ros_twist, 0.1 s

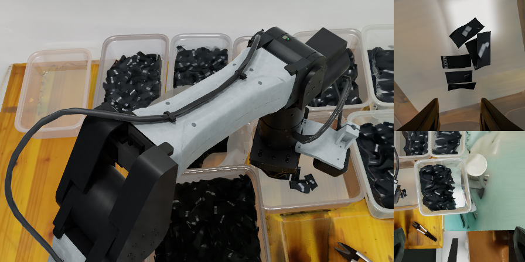R 276 -303 299, 46 3 -89, 3 -100 -1, 98. L 352 -53 38, 2 -1 -100, -97 24 -2, 38. Camera -3 -1 703, 52 10 -85, 6 -100 -8

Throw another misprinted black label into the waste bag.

right_twist: {linear: {x: 0.000, y: 0.000, z: 0.000}, angular: {x: 0.00, y: 0.00, z: 0.00}}
right_gripper: {position: 0.098}
left_twist: {linear: {x: 0.000, y: -0.001, z: -0.025}, angular: {x: 0.00, y: 0.05, z: 0.00}}
left_gripper: {position: 0.039}
